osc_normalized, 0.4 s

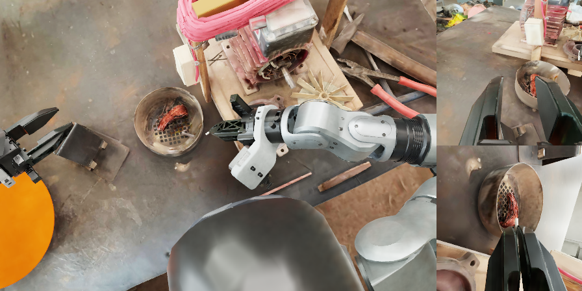R 239 -17 103, 32 70 -64, 53 43 74, 1. L 309 197 170, 42 -87 -25, -89 -45 7, 28. Camera 114 22 670, 18 -6 -98, -31 -95 0

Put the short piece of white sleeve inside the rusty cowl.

[0.051, 0.125, -0.004, -0.197, -0.049, 0.237, 1.00, 0.000, 0.000, 0.000, 0.000, 0.000, 0.000, 0.31]
